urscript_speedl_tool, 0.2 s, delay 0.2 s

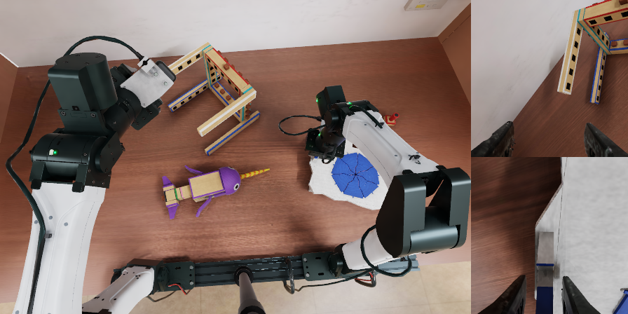R 242 718 258, 0 100 0, 97 0 -25, 24. L -187 433 307, 5 54 84, 62 64 -45, 45. Camera 786, 0 95 32, 100 0 0

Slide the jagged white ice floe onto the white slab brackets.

speedl(in_tool([0.027, -0.013, -0.095, 0.06, 0.18, 0.00]), a=5) # right
rq_move(255) # right
speedl(in_tool([0.011, 0.020, -0.035, 0.14, 0.09, 0.09]), a=5) # left
rq_move(135) # left
